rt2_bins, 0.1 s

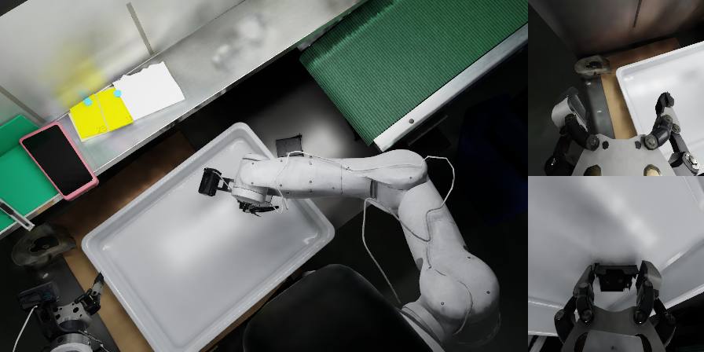R 438 -109 31, 13 4 -99, 64 -77 5, 78. L 456 342 230, 79 -21 -58, -25 -97 1, 120. Camera 204 3 1305, 19 -13 -97, -58 -81 0

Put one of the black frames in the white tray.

0 128 128 128 127 128 128 175 128 128 128 128 128 128 0
